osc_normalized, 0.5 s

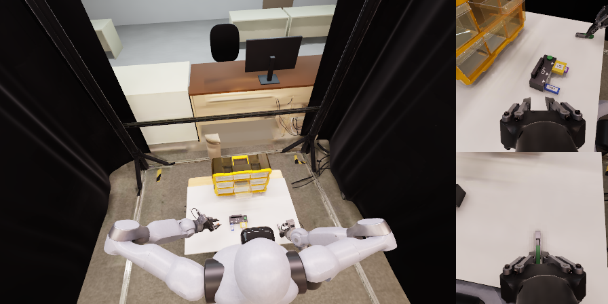R 294 -283 15, 41 8 -91, 19 -98 0, 11. L 364 130 93, 29 -61 -74, -90 -43 0, 31. Camera -80 74 1383, 63 -3 -78, -9 -100 -3

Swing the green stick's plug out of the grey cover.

[0.035, 0.177, 0.181, -0.050, -0.175, 0.245, 1.00, -0.018, -0.183, 0.055, 0.130, 0.441, -0.035, 0.29]
